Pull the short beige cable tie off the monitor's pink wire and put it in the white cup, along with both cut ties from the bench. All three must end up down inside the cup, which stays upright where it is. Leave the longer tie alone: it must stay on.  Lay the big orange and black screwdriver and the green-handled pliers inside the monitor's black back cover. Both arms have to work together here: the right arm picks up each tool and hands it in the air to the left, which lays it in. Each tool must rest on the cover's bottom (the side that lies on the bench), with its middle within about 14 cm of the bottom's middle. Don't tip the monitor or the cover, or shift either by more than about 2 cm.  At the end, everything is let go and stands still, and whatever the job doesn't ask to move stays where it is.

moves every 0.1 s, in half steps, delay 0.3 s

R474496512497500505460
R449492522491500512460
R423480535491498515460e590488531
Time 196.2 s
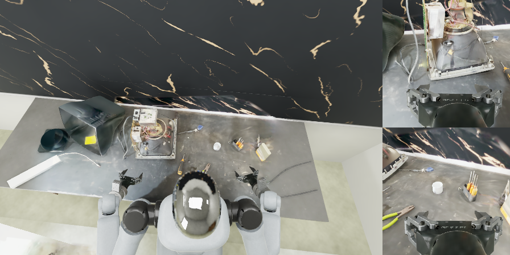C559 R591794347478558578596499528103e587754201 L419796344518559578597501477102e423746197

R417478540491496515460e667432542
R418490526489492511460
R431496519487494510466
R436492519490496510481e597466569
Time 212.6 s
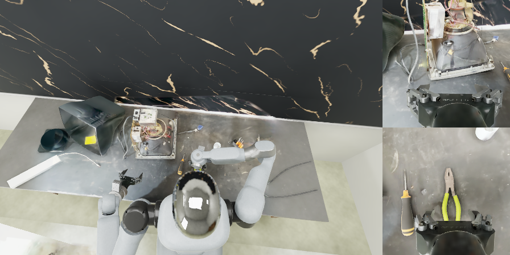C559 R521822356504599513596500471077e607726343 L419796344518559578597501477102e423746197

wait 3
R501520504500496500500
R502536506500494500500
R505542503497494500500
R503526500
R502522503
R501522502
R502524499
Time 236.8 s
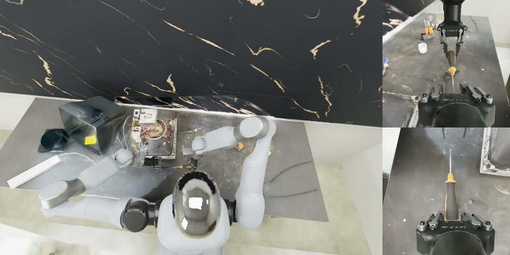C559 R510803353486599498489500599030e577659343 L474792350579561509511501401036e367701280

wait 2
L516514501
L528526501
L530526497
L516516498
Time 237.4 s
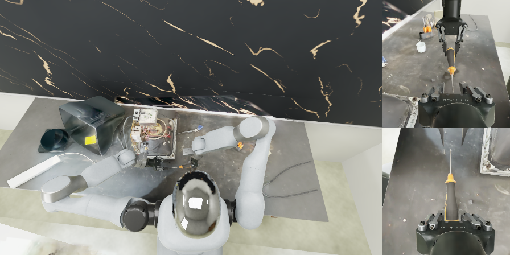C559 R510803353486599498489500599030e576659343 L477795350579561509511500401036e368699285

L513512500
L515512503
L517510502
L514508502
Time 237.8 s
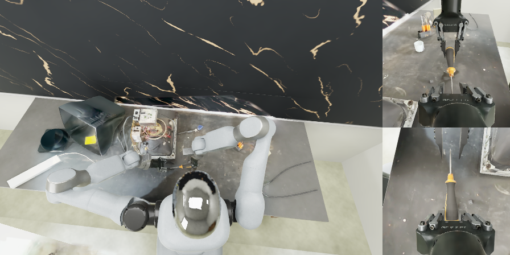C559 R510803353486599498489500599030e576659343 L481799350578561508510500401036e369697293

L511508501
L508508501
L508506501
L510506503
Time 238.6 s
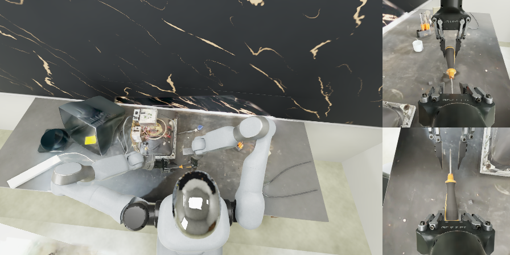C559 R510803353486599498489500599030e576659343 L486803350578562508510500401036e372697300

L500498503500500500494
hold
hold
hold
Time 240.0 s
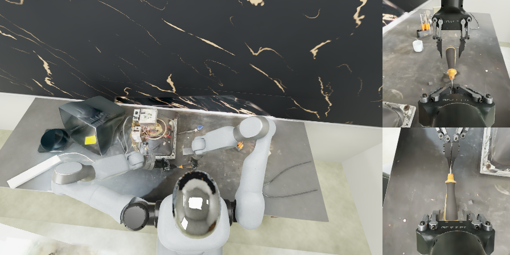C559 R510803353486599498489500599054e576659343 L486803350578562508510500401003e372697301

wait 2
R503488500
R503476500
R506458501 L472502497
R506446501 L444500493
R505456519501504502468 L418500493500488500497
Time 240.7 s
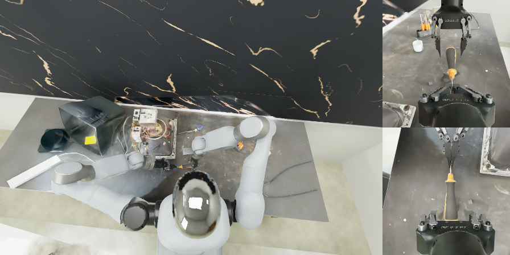C559 R510802353487599498489500599059e577658342 L486803350578562508510500401003e372697299

R504472538501506504468 L410494492500480500497
R504506580502512509477 L424490483500474500497
R505534618503518513493 L442484487502472499497
R508550628500520513500 L449480484500470497497
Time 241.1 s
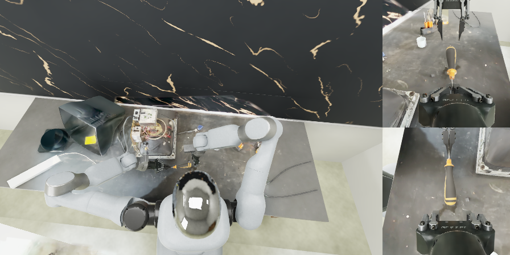C559 R511794355486599498490500600042e580653338 L474802349578562512515500401003e368701285

R507550629500520513500 L443478489502466499497
R507550632501520512500e522586541 L428478485502462499497
R508550631501520512500e522596538 L418478483502458499497
R504550629501520514500 L401482486500456500497
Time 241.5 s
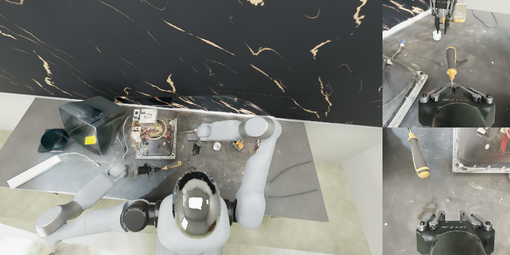C559 R512800376478598501501499600028e583662343 L459800346573562528536500407003e368713252

R502548630501520514500 L393486487500458500497
R504548626501520512500 L381492494501458502497
R502546620501518512500e494604525 L378496496500460500497
R493554582502512509500e494600518 L370498502500462500497
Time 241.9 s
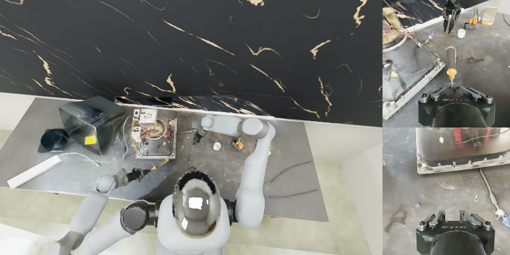C559 R513808399471596504512499599028e585677350 L444797344564561546559500419003e379721225

R483564546501508507500 L363502503500464500497
R478556517 L358506504498464501497
R477544506 L358506504498464501497
R488522504e500532500 L360504505500464500497e517526492
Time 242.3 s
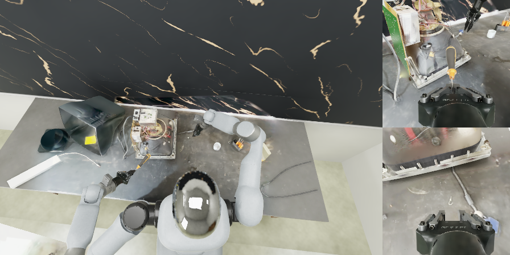C559 R513818421465593509523500597028e583695355 L419795343548561563579500439003e390722210

R496508501e512522499 L357504505500464500497e513530497
L357504505500464500497
L357504505500464500497
L358504504500464500497
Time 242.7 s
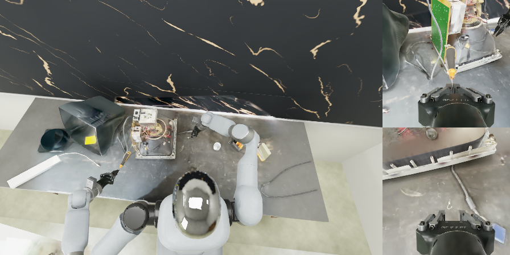C559 R510827423464593509523500597028e578705356 L392796344531562572592500460003e394725207

L358502504501464502497
L364504507501464502497
L366506511500466500497
L380510528500472500497
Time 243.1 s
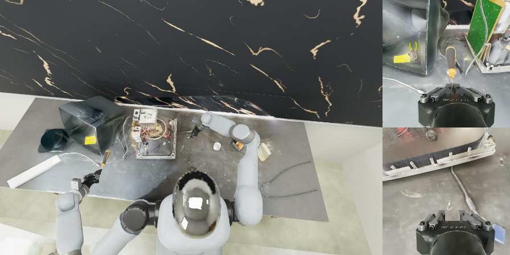C559 R510827423464593509524500597028e580706356 L363797346512562578599499485003e394730208

Re510510497 L390516538500474500497
Re510510497 L409524556499480498497e452504568
L419530571497482500497e446496580
L435534589498488501497
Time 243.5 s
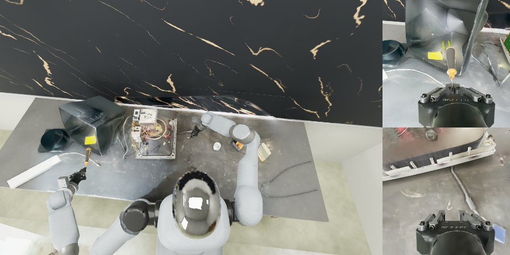C559 R510827423464593509524500597028e580706356 L334798350492561579599500510003e389734217

L446538600500492500497
L454538594
L460534582498496501497
L469532565
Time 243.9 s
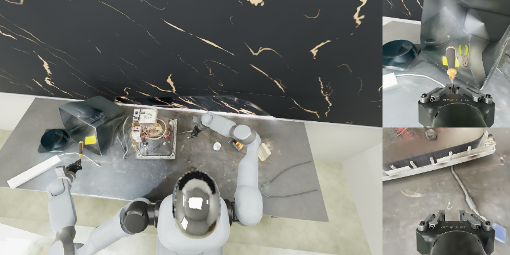C559 R510827423463593509524500597028e581707356 L321802365484561577598500520003e380735231

L477528558498496501497
L485528552
L493528549
L498528550
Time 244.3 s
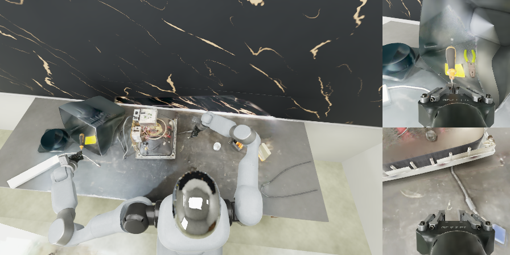C559 R509827423463593509524500597028e581707356 L314809385482561577597500522003e373735252

Re509508498 L503530553
Re509508498 L514540560
L518546565
L516538556
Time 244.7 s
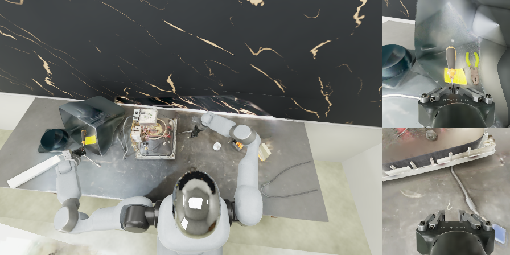C559 R510827423464593509524500597028e581707356 L313814396481561577597501523003e373739264

L509530544
L502516522
L502508506
L499504498
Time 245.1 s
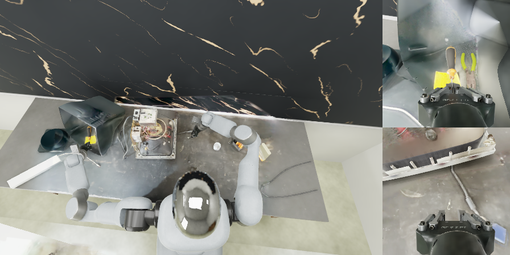C559 R510827423463593509524500597028e582708355 L316821408481561577597501523003e377747276

hold
hold
hold
hold
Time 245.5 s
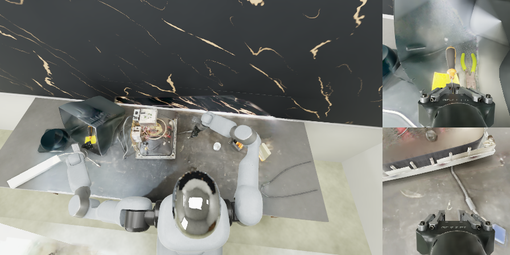C559 R510827423463593509524500597028e582708355 L316823410481561577597500524003e378748279

hold
R494514499 L500506500
R492526499 L500512500
R489528499 L502514499
R487522500 L502512499
R491516502 L500508500
R493510501 L500504500
R496508501 L499506498
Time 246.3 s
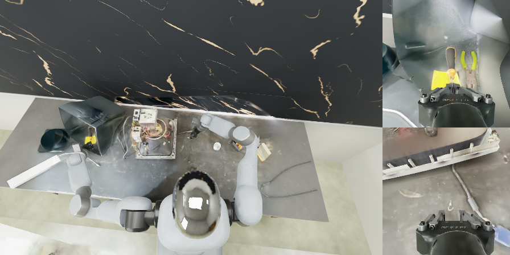C559 R509831423463593509524501597028e580711356 L317825410481561577597501524003e379749280

R494508502e502516499 L500510500
R494510502e500518497 L500514500
R493506501 L500514500
R497506502 L499510498
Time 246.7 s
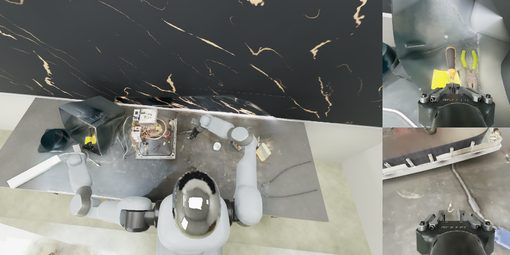C559 R508833423464593509524500597028e579713356 L316826410481561577597501524003e379750281

R497506500 L500506497
R498504497
R498504497
R498504497
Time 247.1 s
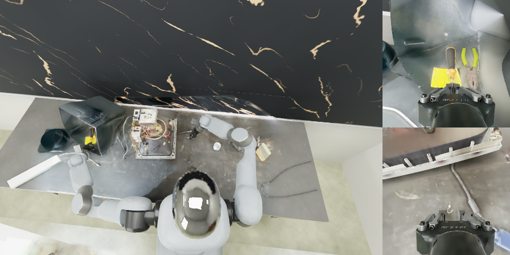C559 R507834424463593509524500597027e579715355 L316828410481561577597501524003e380750282

R498504497
R499504496
R499504496
R499504496
R499504496
R499504496
R499504496
R499504496
R499504496
R499504496499500498473 L500500500499498498515
R499504496499500498473 L500500500499498498515
R499504496500500500483 L500498503500500500512
R500502497500500500489 L498496504503500500505
R499502496500500500489
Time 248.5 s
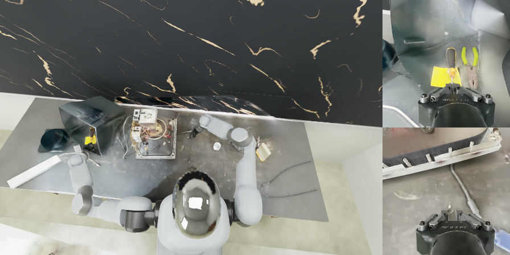C559 R507834424464593509524500597015e578715355 L317829409481562576597500524008e380751282

R500502497500500500489
R500502497
R508480494 L500480497
R517460492 L501464492
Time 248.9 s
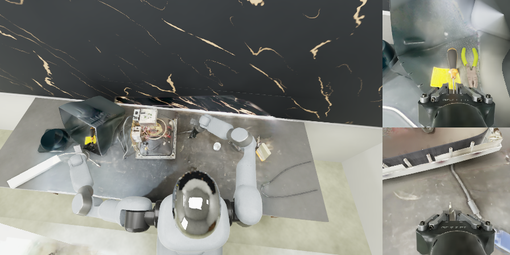C559 R507834424464593510524499597012e579715355 L317829410481561577597500524017e380751281

R530424497 L496442475
R538398503 L495434461
R565416490500498497490 L487442444
R590444473499496493490 L485454435
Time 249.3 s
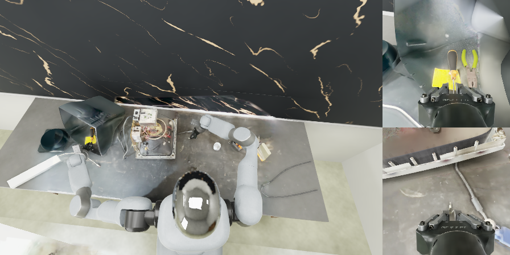C559 R509831421464593508524501597012e583712355 L316824407481561576597499525017e378748277

R617472462500496490490e586458464 L496462437
R624480454499496488490e586466458 L510460451
R624484451499496488490 L546450472
R621482454500494490490 L571444480
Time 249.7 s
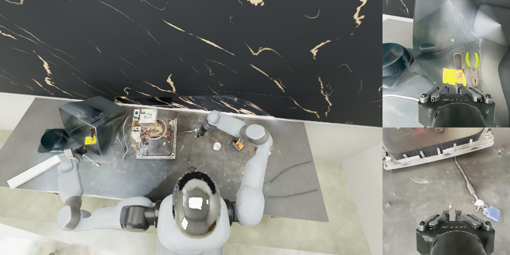C559 R521819418466594507522501598012e593701352 L313815397481561577597499525017e373741265

R621484456500494490490 L586444496
R619486458499496488490 L581450503e505486461
R574498475499498493490 L551468506e496478482
R529510492 L521488504
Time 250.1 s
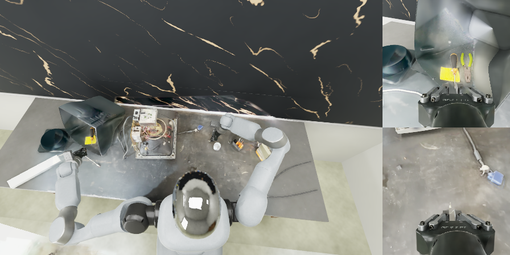C559 R550817406476597504517500599012e610694342 L321805388480562576597500525017e373735251

R504506502
R502500503
R502494509
R502492509
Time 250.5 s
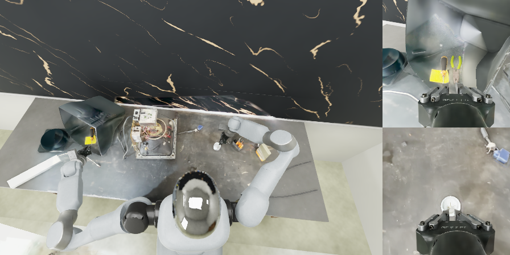C559 R562818401480598503515500599012e617691337 L329800388481561577597500524017e373733247

R502494506
R502494506
R501496504
R500498503
hold
